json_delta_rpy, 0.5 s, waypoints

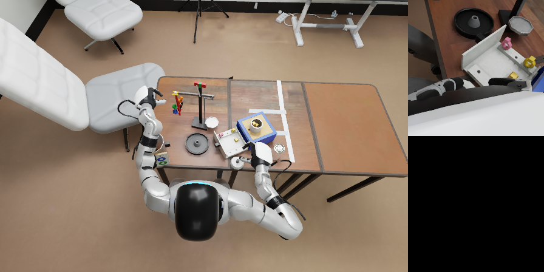R 283 -192 99, 34 67 -66, 93 -34 14, 35, tips -20 110 171, -21 157 175, -20 111 95, -39 113 88, -57 125 83. L 495 195 228, 47 -61 -64, 81 58 5, 23, tips 5 117 169, 5 152 171, 13 112 98, 34 115 95, 53 125 92. Camera -173 -20 1067, 49 1 -87, 4 -100 0

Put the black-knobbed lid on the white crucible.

{"right": {"position": {"x": -17.6, "y": 5.8, "z": -32.5}, "rotation": {"roll": 3.9, "pitch": 5.2, "yaw": -4.9}, "grip": 0.32, "little": {"little_x": 0.1, "little_y": 0.0, "little_z": -0.1}}, "left": {"position": {"x": -0.4, "y": -0.2, "z": -0.5}, "rotation": {"roll": -0.4, "pitch": 0.1, "yaw": 0.0}, "grip": 0.25, "thumb": {"thumb_x": 0.0, "thumb_y": 0.6, "thumb_z": -0.3}, "index": {"index_x": 0.0, "index_y": -0.4, "index_z": -0.2}}}
